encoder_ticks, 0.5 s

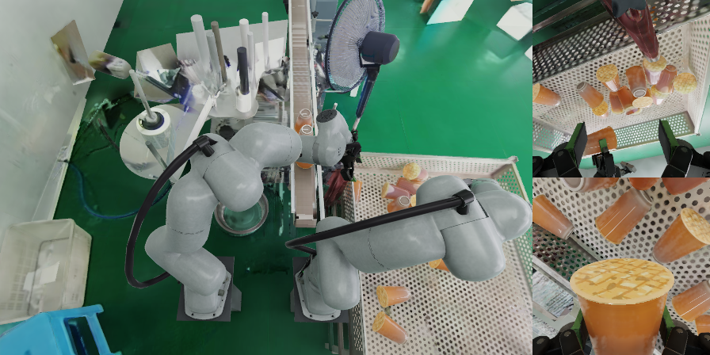R joints -89 25 15 -118 8 116 -27, 177 -653 61, 12 48 -87, -76 -52 -39, 74. L joints -32 26 -22 -108 -30 148 -92, 386 -374 162, -12 -49 -86, 92 -39 8, 83. Camera -162 -27 1178, 45 1 -89, 1 -100 -1
1039,2331,2219,700,2144,3368,1744,74,1680,2348,1803,816,1708,3737,999,83

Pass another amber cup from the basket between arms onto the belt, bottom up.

1087,2242,2225,663,2236,3276,2060,39,1721,2378,1709,823,1555,3793,1072,83
